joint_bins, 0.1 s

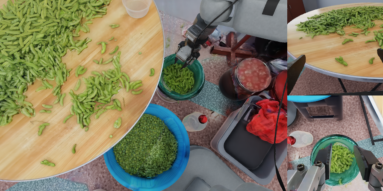R joints 51 27 -104 82 35 -2 -67, 466 -348 758, -1 29 -96, 100 5 1, 36. L joints 99 -64 -72 -133 -39 32 25, 418 351 906, 93 -21 -29, -22 -98 0, 100. Camera 356 -15 1517, 16 -16 -97, -70 -71 1

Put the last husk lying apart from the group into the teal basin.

129 135 132 131 133 126 125 94 128 128 128 128 128 128 128 255
